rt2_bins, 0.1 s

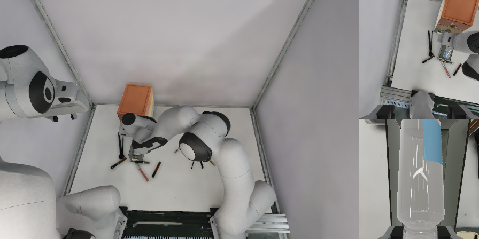R 445 191 95, 21 -2 -98, 7 100 0, 27. L 249 367 573, 0 0 -100, 18 -98 0, 51. Camera -165 -30 1181, 56 -2 -83, 0 -100 2

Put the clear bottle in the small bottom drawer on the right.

0 128 128 125 128 128 128 182 128 128 128 128 128 128 86
